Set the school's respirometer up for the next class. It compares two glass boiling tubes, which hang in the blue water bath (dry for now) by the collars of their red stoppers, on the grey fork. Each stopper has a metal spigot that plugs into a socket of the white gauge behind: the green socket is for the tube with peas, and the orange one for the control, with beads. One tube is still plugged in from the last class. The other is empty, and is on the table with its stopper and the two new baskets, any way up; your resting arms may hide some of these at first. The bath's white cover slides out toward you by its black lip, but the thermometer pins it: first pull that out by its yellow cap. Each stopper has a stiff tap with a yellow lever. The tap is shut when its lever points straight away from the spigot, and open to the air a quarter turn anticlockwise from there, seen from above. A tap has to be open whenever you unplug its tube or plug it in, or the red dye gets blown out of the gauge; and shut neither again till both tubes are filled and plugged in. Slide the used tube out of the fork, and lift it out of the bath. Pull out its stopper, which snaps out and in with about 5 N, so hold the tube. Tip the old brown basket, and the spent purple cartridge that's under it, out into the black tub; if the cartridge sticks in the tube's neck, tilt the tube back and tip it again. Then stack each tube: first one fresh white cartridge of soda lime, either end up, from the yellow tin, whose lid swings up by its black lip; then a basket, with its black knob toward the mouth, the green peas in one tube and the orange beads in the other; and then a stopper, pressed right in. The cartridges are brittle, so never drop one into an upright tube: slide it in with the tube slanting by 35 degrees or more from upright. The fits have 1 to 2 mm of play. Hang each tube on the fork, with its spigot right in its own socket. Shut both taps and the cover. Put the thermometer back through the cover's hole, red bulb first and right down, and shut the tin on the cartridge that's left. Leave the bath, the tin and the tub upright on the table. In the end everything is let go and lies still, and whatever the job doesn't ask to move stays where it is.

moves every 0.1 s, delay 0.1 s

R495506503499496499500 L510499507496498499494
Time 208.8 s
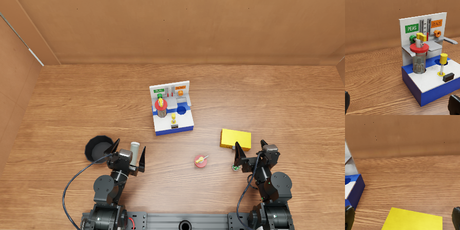C563 R569685318486516598599512512095 L461683317524510597596510475095

R490512506497491497500 L520499515493496498494
R484509509498486496494 L524501522488491497488
R480502510500483495494 L518496527488484497488
R476495510502481495494 L515490529490481497491
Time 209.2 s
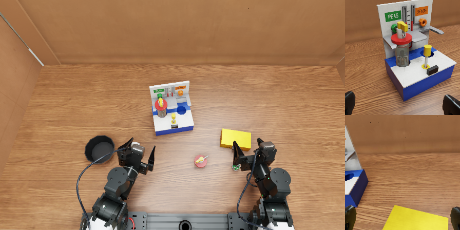C563 R567688320479518596598511519091 L472688320529522593595507469082

R475496510502479495491 L515491530490480497488
R475494511503479495492 L518491530490481496488
R478491510504481496500 L517488528493483495493
R475487511505480496495 L520488528493484495488
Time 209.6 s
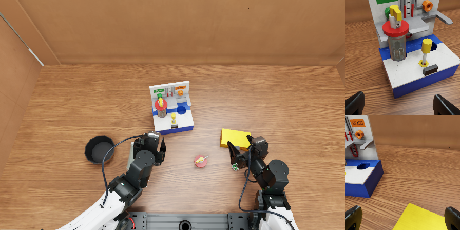C563 R560692323463523590593509536080 L481691327516540590598506480066

R473486512506479496495 L524489528493485495489
R478485510507483496500 L521486524496488494495
R477487510506482496494 L523488524496488494489
R474487511507480496494 L526492526493488494494
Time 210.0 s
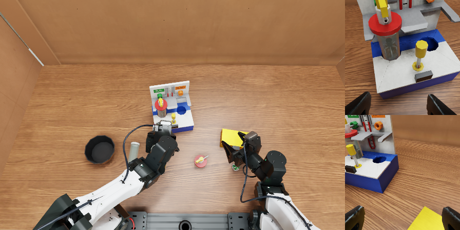C563 R555694326449526582586508551074 L489694333506552585599506490052

R475486512507481496500 L527492526494490494494
R472490512506478496493 L519495528496490494493
R469492514506474495494 L513500529497490495494
R465494517506471495491 L509498524499493496500
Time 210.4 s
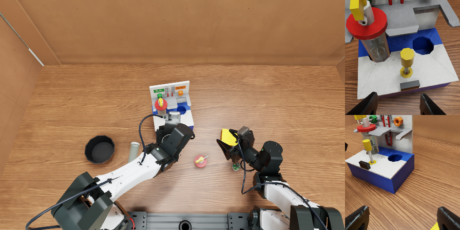C563 R548696330436528571575507565065 L496696339500562579600504497041

R464495516506470495493 L504493516502495497500
R464494515507469495490 L501488511503497497500
R464493515509469496493 L501488510503498498500
R464492516510469497491 L501489509503498498500
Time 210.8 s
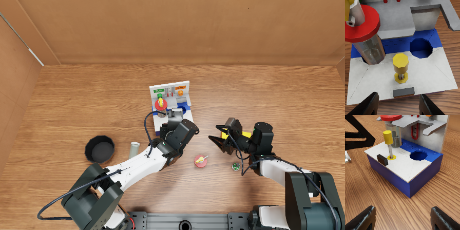C563 R538699335420535549555508583052 L498697342498563577600503500040

R465492515510469497493 L501489509503498498500
R465492516511469498490 L501489509503498498500
R466491518513469499493 L501491507502498498500
R467492518514470500491 L500496504
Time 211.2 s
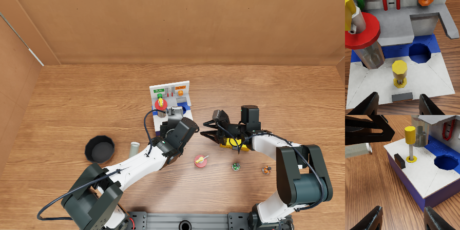C563 R528702340411540522529512595040 L498695343498562578600501501040

R469492518515472501493 L500499502
R475491516516477503500
R479492514516482504494
R482493511513486503495
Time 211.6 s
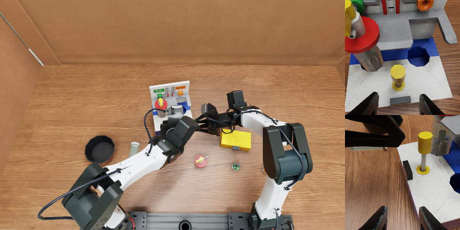C563 R520704345409543500504510599030 L499695344498562579600500502040

R483495509510488503500
R484495508508490503500
R486496508507492502500
R488495508506493502500
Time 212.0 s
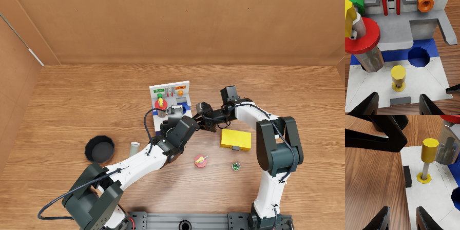C563 R517705346410543492494505600027 L499695344498561579600500502040

R487495507505495503500
R487496506504496503500
R488496504502497502500
R491495506502498503500
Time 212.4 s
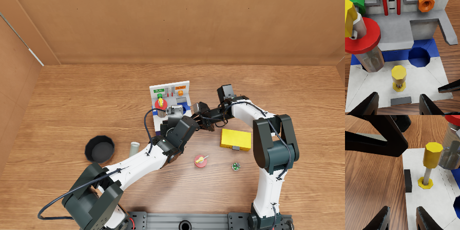C563 R514705346411544489490504599027 L498695344498561579600500502040

R493494506502498503500
R494494506502499503500
R495494506503499503500
R495494505502499502500
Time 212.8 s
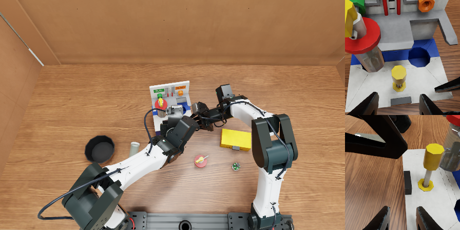C563 R513705346411544489489503599027 L498695344498561579600500503040

R495494505502499502500
R496495503
R498498500
hold
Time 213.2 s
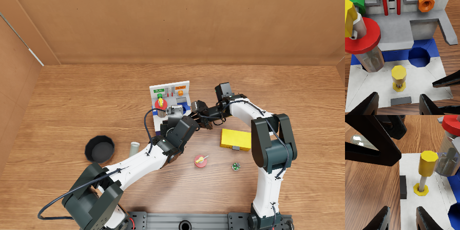C563 R512704348410543489488501599027 L498695344498561579600500503040

hold
hold
L499504505
L499507510
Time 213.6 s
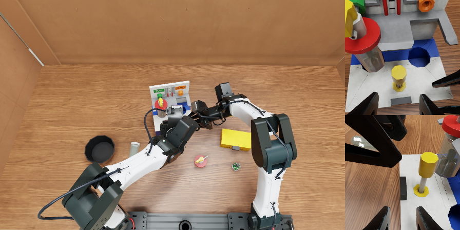C563 R512704348410542489488501599027 L498695344498562579600501503040

L499510515
L500510516
L502509514
L503507511500504501500
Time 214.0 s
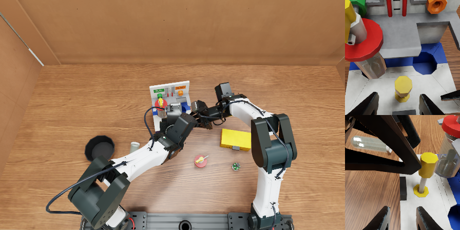C563 R512704348410542489488501599027 L497698349495561579600501506040

L504504507500504500500
L504503506500504500500
L504504507500503500500
L503505507
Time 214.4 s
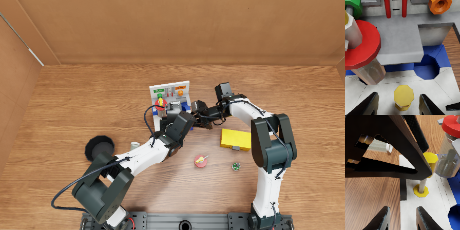C563 R512704348410542489488501599027 L497700352495561579600501505040

L503506507
L503503506500503499500
L504502505500503499500
L504501503500503499500
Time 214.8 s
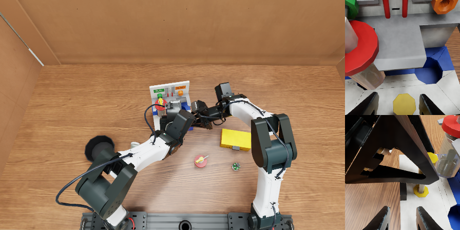C563 R512704348410542489488501599027 L497701353495561579600501505040

L504501502500503500500
L504500502500503500500
L504500502
L504500502
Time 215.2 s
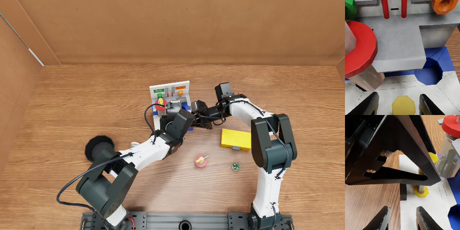C563 R512704348410542489488501599027 L497702354495561579600502505040

L503500501
L503500500
L502501500
hold
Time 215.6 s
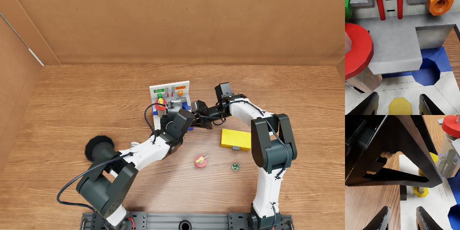C563 R512704348410542489488501599027 L498702354497561579600501503040

hold
hold
hold
L499501500500500500469
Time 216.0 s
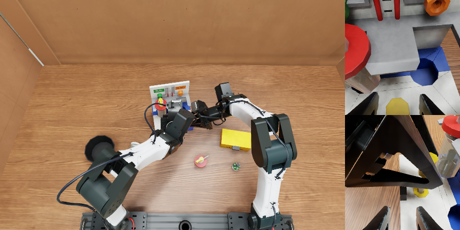C563 R512704348410542489488501599027 L498702354498561579600501502040

L499501500500500500469
L499501499500500500485
L499501499500500500492
L499501499500500500493
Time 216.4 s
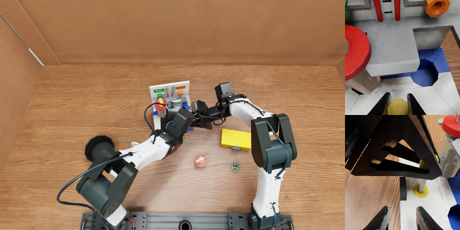C563 R512704348410542489488501599027 L498701355498561579600501502017

L499502498499500500493
L499493497500500500490
L499484497501500499490
L500471496
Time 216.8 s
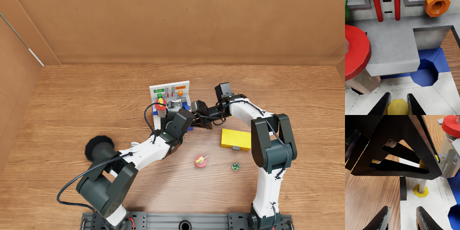C563 R512704348410542489488501599027 L498701354498561579600501502017

L500460497
R496503499 L499451498503499498490
R492505499 L498448500504499498490
R493505497 L498459500504499498490
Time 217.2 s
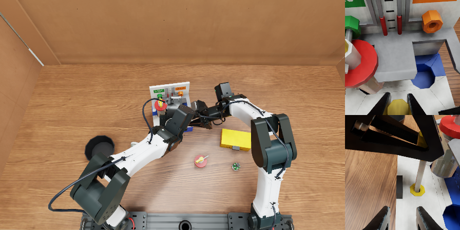C563 R511704348410542489488499599027 L497694353497563578600502502017

R489508496 L495463500504499498490
R486511496 L491466499503499498490
R485512495497500499500 L490464499504499498490
R487513494495501498500 L493469501504500498490
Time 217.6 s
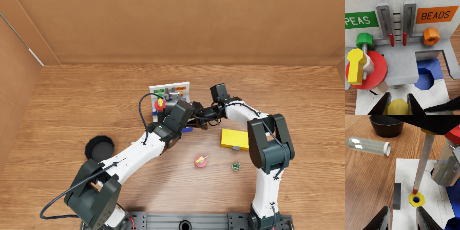C563 R507705348409541489487497599027 L495687353496563577600503502017

R490512497496501498500 L496476502504500498490
R492511498496502498500 L497483502
R493510498497502498500 L498485501
R494509497497501498500 L498485500502501499490
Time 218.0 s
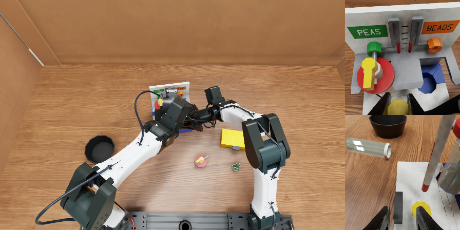C563 R503707347409540488487498599027 L494684353496562578600502503017

R496508498497501498500 L498485500
R496508499498501498500 L499485500
R495507500 L500484500503500498490
R496507499 L500484500503500498490
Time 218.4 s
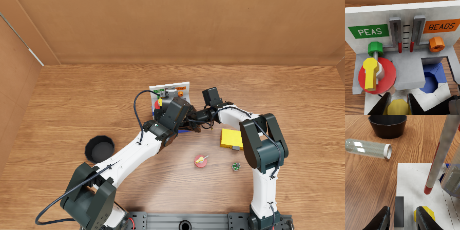C563 R501709347409540488487500599027 L493684353496563578600503502017

R498507499498501498500 L500484500503500498490
R501506499 L501485501503500498490
R502505500 L501489501
R501505500 L500495500
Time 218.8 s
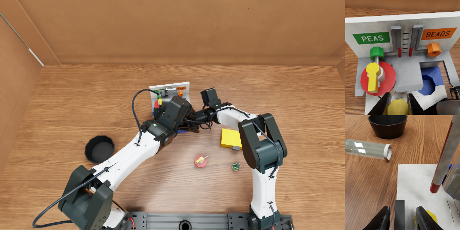C563 R499709346409540488487501599027 L493681354497561579600501502017

R501504501
R501504500
R501503500
hold
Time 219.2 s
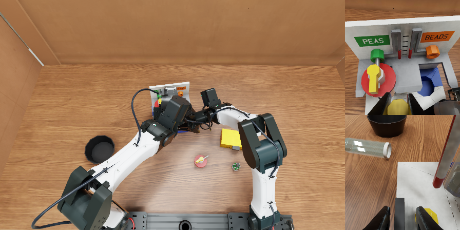C563 R500710346410541488488501599027 L493680353498561579600501502017

hold
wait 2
R500500500500500500495
R500500500500500500495
R500500500500500500494
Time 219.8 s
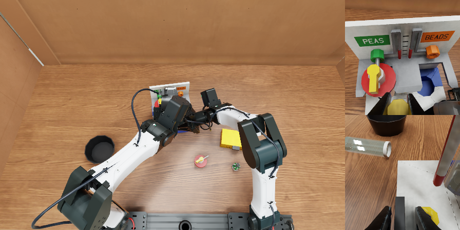C563 R500710346410542488488502599023 L493680353498561579600501502017

R500500500500500500494
R500500500500500500494
R500500500500500500494
R500500500500500500494
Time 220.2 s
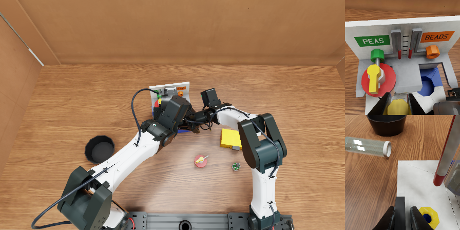C563 R500710346410542488488502599015 L493680353498561579600501502017

R500500501501500500495
R500499502501500499495
R500499503501501499495
R500499503501501499495
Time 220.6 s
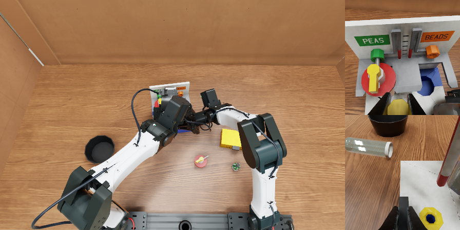C563 R500711345410541487487502599009 L493680353498561579600501502017

R500499503501501499495
R501494500502501500507
R501488497503501500500
R503489487503501500500
R505490477
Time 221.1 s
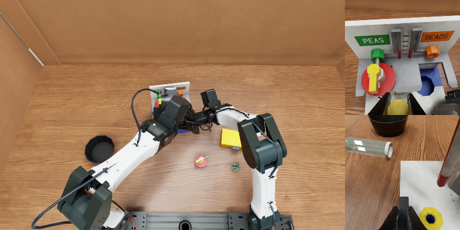C563 R500711345410541488487501599009 L493680353498561579600501502017

R506490472
R505490475
R504491479
R503490486
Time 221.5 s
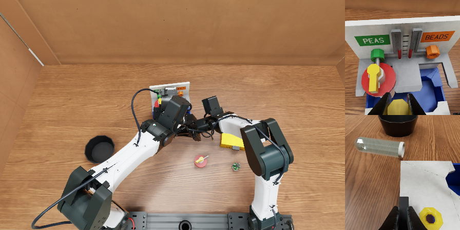C563 R501710337410541488487501599009 L493680353498561579600501502017

R503492489
R503494490
R503495489501500500500
R503496489
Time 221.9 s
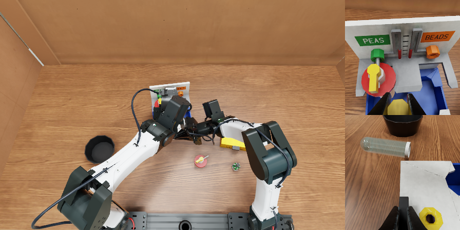C563 R501710334410541488487501599009 L493680353498561579600501502017

R503497489
R503498490
R503499490500500499500
R503500491
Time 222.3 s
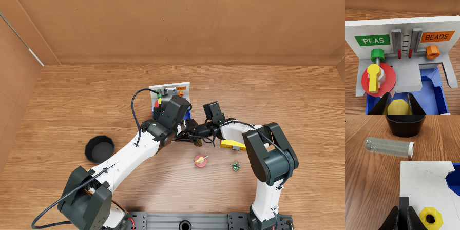C563 R501710332410541488487501599009 L493680353498561579600501502017

R503500491
R503500492
R503500493
R502500494
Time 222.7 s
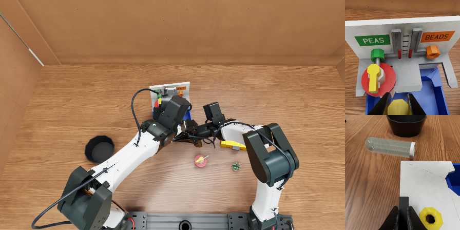C563 R501710331410541488487501599009 L493680353498561579600501502017

R502500494
R502500496
R502500498
hold
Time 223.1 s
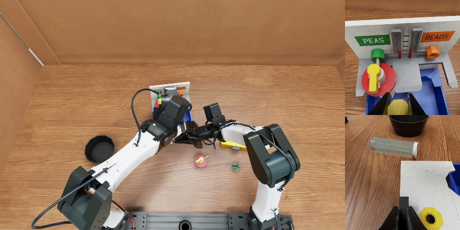C563 R502710330410541488487501599009 L493680353498561579600501502017

hold
hold
hold
R501499501500501500524
R500499501500501500524
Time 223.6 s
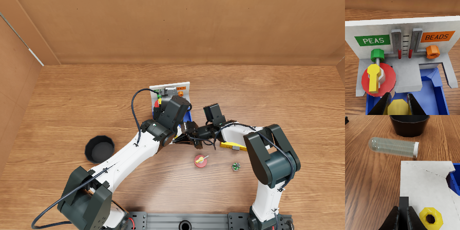C563 R502711329410542488487501599014 L493680353498561579600501502017

R499496501500500501512
R498497502
R499497502
R499497502
R506489508501500503500 L504512497498500501490
R513481514503500504500 L507523494497500503490
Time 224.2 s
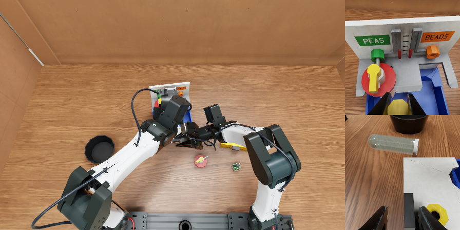C563 R502711329410543488488502599032 L493680353498561579600501502017

R520476515504500504500 L509527494497499503490
R521474515507499504500 L509531494497499503490
R517473512509498505500 L506533494496498503490
R512473511510497506500 L504530494496498503490
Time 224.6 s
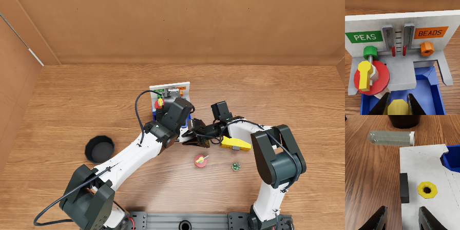C563 R510710331411545489492507599032 L496682353498561580600501501017

R508477505508496506500 L504528495497498502490
R506481501506496506500 L504528495498498502490
R504483500505496506500 L503529495497498502490
R502483501505497506500 L502527494497498503490
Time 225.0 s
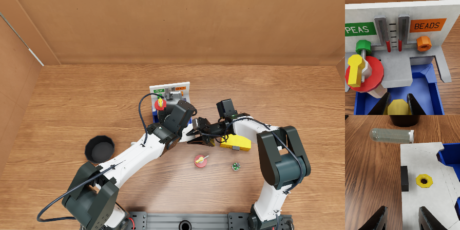C563 R514708331412546489491506599032 L497685353498560580600501501017

R500483503505497507500 L501522497499498501490
R498482504505497507500 L502517499500498500490
R497483504504498507500 L499518499498499501490
R497483505504498506500 L496520499497499502490
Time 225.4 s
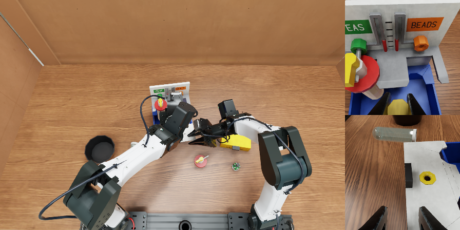C563 R515708330412546489490505599032 L499685353499559581600499502017

R497483505503498506500 L497521498496500503490
R496483506504498506500 L498521497496500503490
R497486505504498506500 L498522497496500503490
R498491502502499504500 L498522497496500503490
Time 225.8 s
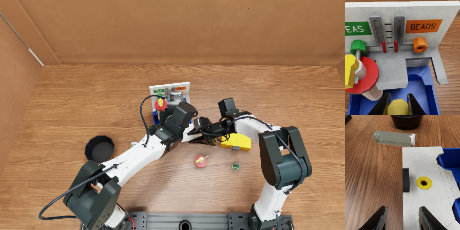C563 R515705331411544489489503599032 L499685353500558581600498502017

R499495501 L498522497496500503490
R500498500 L498522497496500503490
L498518497496500502490
L499509498
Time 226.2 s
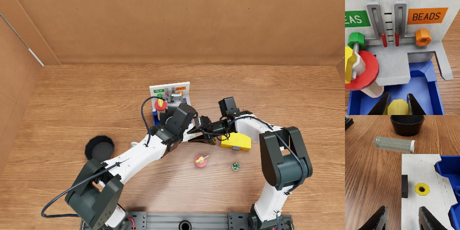C563 R514704331410542489488501599032 L498689353498560580600500502017

L500503500
hold
hold
L497503501
L495505502
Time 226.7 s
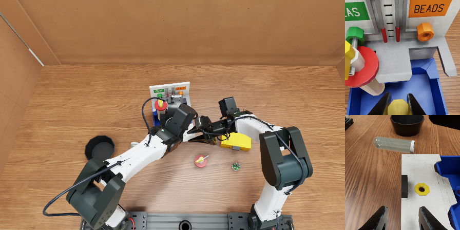C563 R514703331410541489488501599032 L498690352498561579600501502017

L496505502499499501490
L498506501
L500506500
L500505500
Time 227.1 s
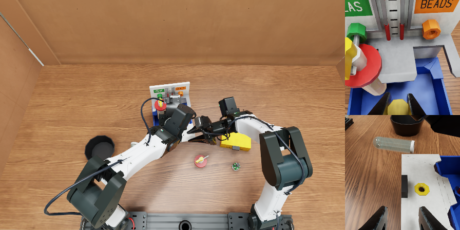C563 R514703331410541489488501599032 L497692353498562579600501502017

L500505500
L500505500
L500503500
hold
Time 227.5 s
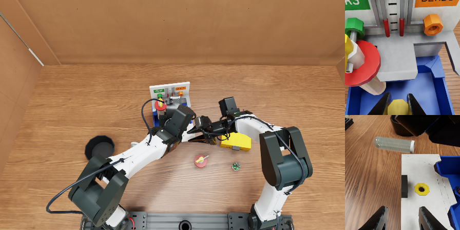C563 R514703331410541489488501599032 L497694353498562579600501502017

hold
hold
R507506497499503494500 L499503500501500500504
R514511494498506489500 L499507500
R522511493500510483506 L499513500
